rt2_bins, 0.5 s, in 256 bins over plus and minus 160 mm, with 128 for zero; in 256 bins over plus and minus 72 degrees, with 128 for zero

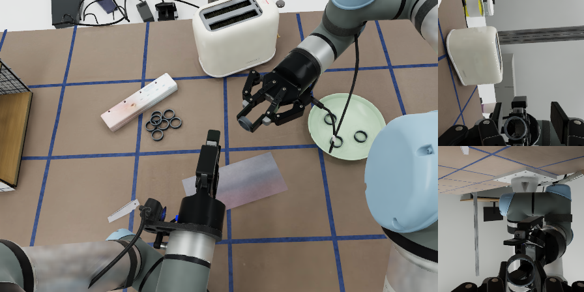R 499 -53 243, -70 71 -6, -71 -70 0, 32. L 448 13 259, 98 -17 -5, 4 -5 100, 54. Camera 181 -21 813, 42 4 -90, -3 -100 -6

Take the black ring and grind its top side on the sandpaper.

0 126 130 128 128 128 128 255 134 122 128 128 128 128 97
